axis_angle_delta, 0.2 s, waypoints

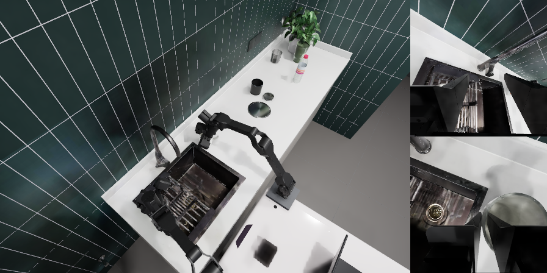R 533 -255 85, 37 15 -92, 37 -93 0, 7. L 500 161 189, 76 -47 -44, -5 -73 69, 60. Camera 35 366 1211, 36 -46 -81, -79 -62 0

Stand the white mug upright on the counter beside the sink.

right position: 0.2 -0.2 -0.1; rotation: -0.05 0.25 -0.97 0.1; gripper: 0.0
left position: 0.0 0.0 0.0; gripper: 6.0
